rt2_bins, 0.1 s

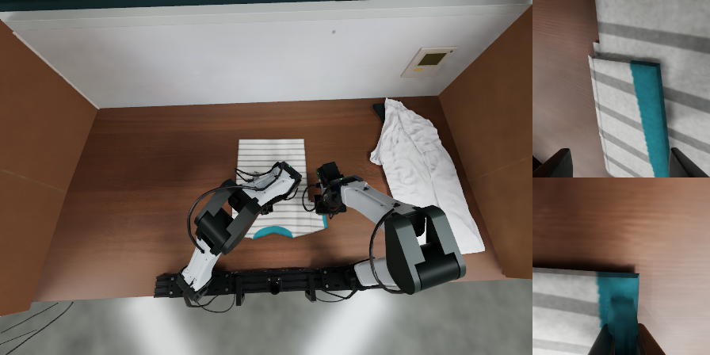R 233 -195 17, -1 -1 -100, 1 -100 1, 11. L 241 95 49, -9 63 -77, -4 -78 -63, 50. Camera 62 26 804, 37 -1 -93, -4 -100 -1

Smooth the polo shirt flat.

0 128 128 128 128 128 128 255 128 128 128 128 128 128 119
